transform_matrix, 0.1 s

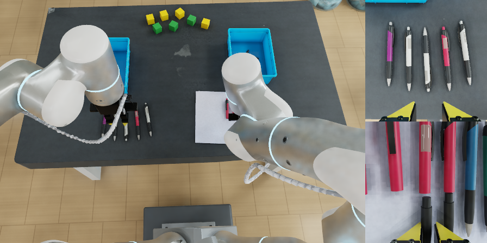R 427 -212 21, -3 -24 -97, -9 -97 24, 9. L 419 239 138, 0 0 -100, 0 -100 0, 23. Camera 72 58 967, 38 -3 -92, -3 -100 1
right matrix: 0.996 -0.088 -0.026 0.427 -0.092 -0.966 -0.240 -0.212 -0.004 0.241 -0.970 0.021; gripper: 0.009
left matrix: 1.000 0.000 0.005 0.419 0.000 -1.000 -0.001 0.239 0.005 0.001 -1.000 0.138; gripper: 0.023

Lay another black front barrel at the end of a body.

right matrix: 0.996 -0.084 -0.022 0.428 -0.087 -0.967 -0.238 -0.211 -0.001 0.239 -0.971 0.022; gripper: 0.000
